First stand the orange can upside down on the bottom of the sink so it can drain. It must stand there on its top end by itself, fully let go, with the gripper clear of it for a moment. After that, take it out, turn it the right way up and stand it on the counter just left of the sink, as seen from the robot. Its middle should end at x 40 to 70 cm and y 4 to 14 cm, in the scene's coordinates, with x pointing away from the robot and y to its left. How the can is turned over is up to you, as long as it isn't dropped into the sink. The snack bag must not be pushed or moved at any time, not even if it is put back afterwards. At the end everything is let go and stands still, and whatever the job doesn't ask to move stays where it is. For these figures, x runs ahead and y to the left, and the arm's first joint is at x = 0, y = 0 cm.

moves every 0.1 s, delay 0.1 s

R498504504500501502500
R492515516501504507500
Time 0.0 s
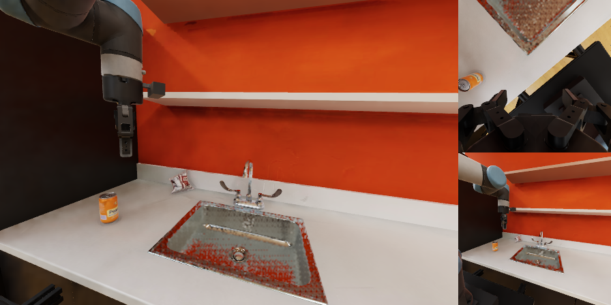C510 R442520341498600500555502416085

R483530532502510516500
R472548551502516526500
R460564566501523535500
R448576577499529543500
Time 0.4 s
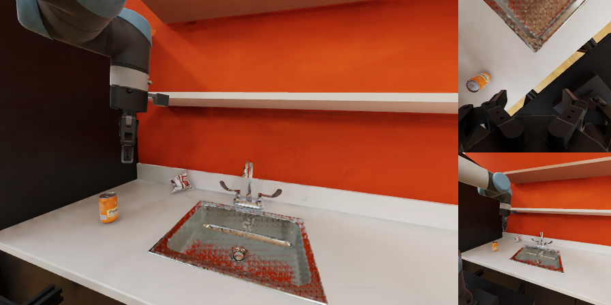C510 R439526348487599503548509413085

R439581582496534549500
R450564563496528540500
R448562561493529542500
R448559558490530543500
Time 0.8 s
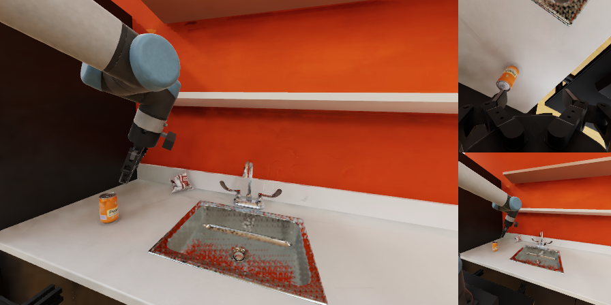C510 R427543366454589509520520404085

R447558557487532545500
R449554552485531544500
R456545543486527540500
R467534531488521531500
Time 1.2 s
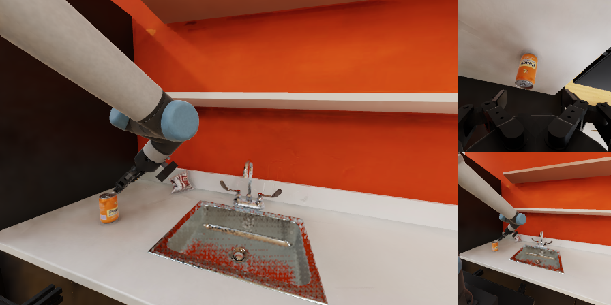C510 R415556380429569517489513401085

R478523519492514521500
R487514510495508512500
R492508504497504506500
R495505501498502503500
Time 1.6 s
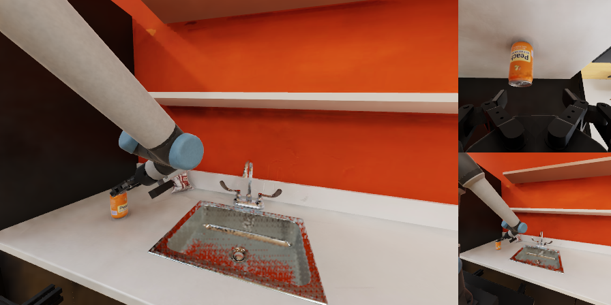C510 R409562387419555523474502403085

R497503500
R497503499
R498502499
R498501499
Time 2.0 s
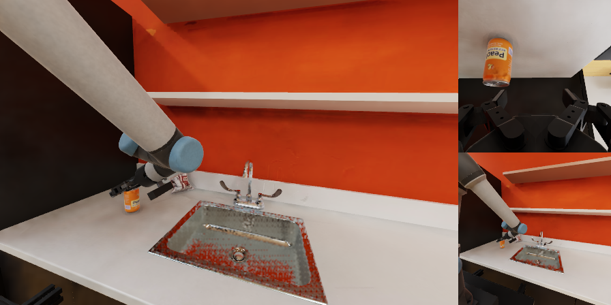C510 R408563387419554523473501404085

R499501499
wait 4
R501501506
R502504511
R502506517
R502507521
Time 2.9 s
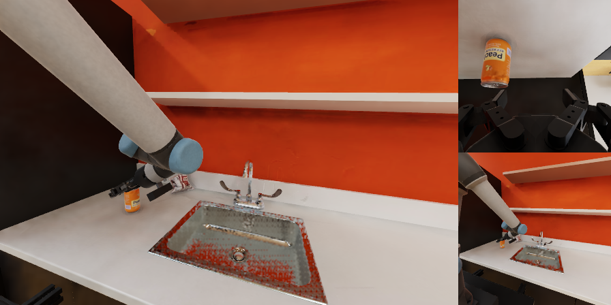C510 R408564387419553523473500404085

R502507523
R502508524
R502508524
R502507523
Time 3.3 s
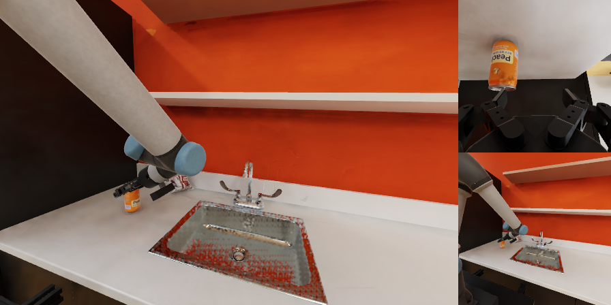C510 R408566392419554523473500404085

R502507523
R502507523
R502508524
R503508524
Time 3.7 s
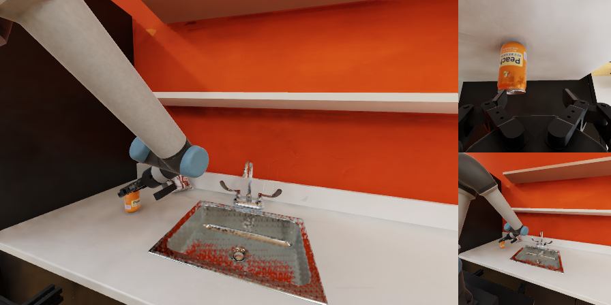C510 R408568397419554523473500404085

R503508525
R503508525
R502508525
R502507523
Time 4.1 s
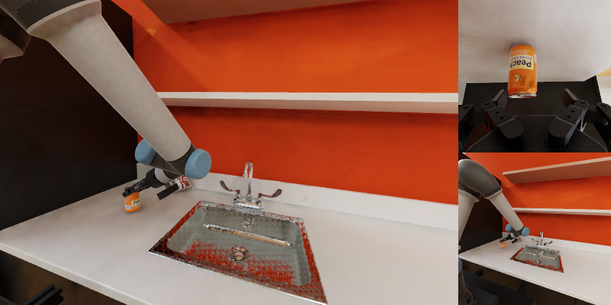C510 R409570403419554523473500404085

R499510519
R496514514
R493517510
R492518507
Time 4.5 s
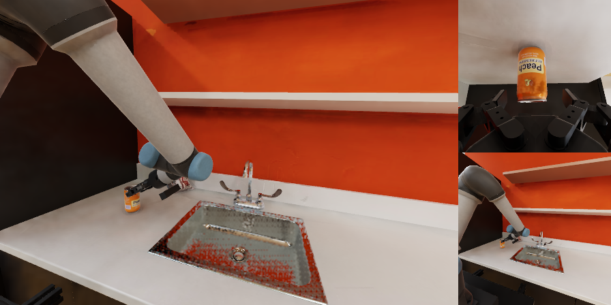C510 R408573407419554523473500404085

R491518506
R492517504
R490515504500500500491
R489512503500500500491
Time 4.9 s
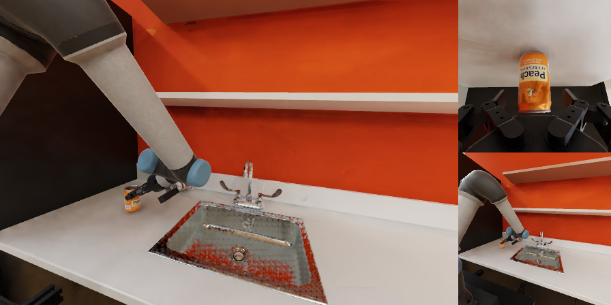C510 R406577409419554523473500404085

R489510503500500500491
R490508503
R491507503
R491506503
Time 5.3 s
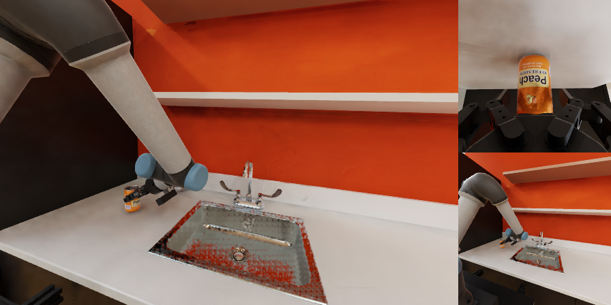C510 R404580409419554523473500404076

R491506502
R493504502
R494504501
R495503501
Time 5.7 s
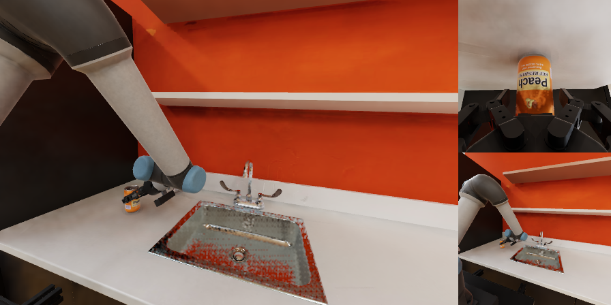C510 R402581410419554523473500404076

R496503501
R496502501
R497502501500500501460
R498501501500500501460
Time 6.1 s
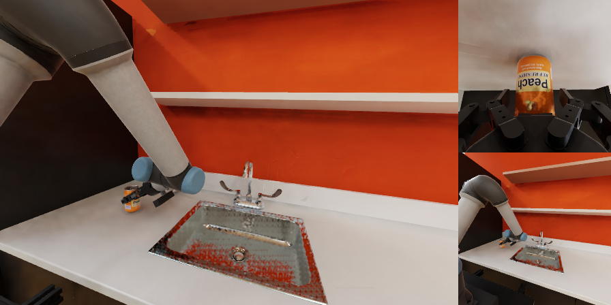C510 R401582410419554523473500404076

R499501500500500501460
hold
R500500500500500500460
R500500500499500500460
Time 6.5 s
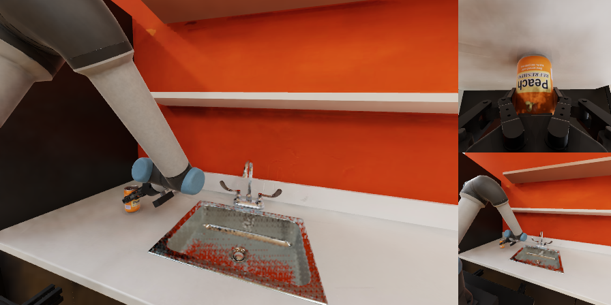C510 R401582410419553523473500404053

R500495500499500500460
R500490500499500500460
R500487500
R500484501
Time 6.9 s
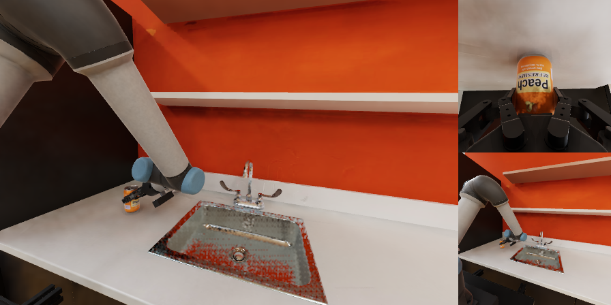C510 R401581410418553522473499404053

R501487501
R501489502
R501492502
R501494502
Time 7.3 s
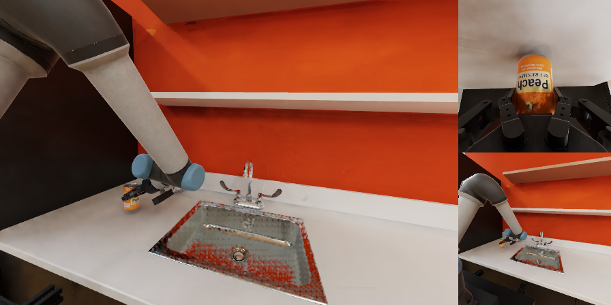C510 R400579410418553522473499404053

R501495502
R501496502
R501496502
R501497501
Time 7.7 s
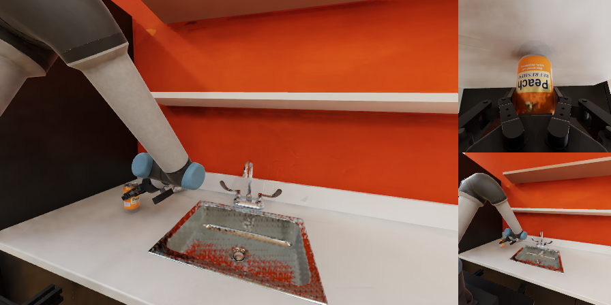C510 R401578410418553522473499404053

R500498501
hold
hold
hold
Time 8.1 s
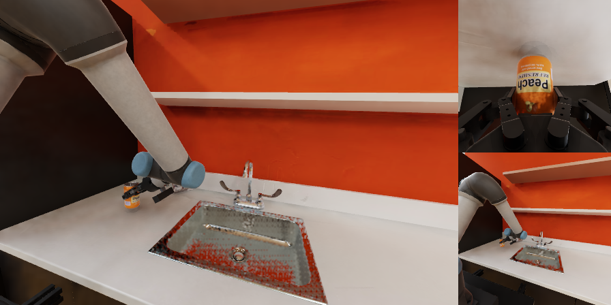C510 R401578410419553522473500404053

hold
R504500498498500492490
R507499496496500484490
R510499494494500477490
R512499493493500472490
R513500493492500469490
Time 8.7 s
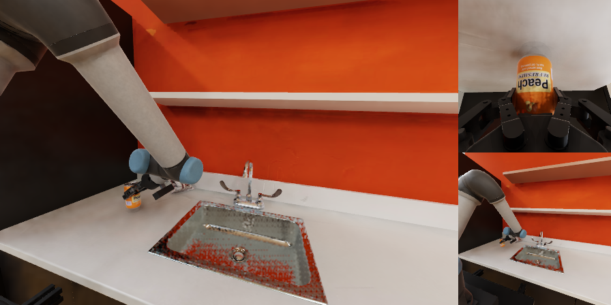C510 R402578410425562521473500404053

R514501493491500468490
R515501493491500467490
R516502493491501467490
R516503493491501467490
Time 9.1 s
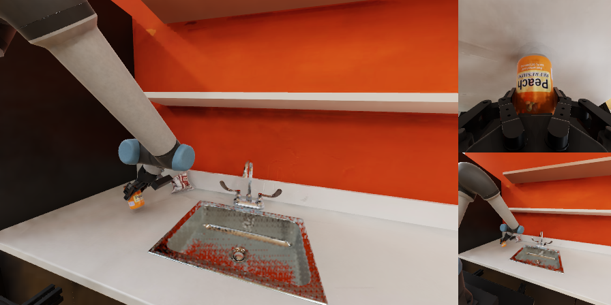C510 R405578408443581515474500403053

R516504493492501467490
R516505493492500467490
R516505493492500467490
R516507493491500467490
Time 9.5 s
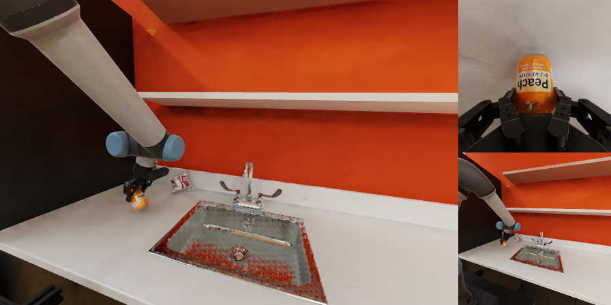C510 R408579406468594509473500404053

R517508493491500467490
R517509493491500467490
R517511493491500467490
R516513492491500467490
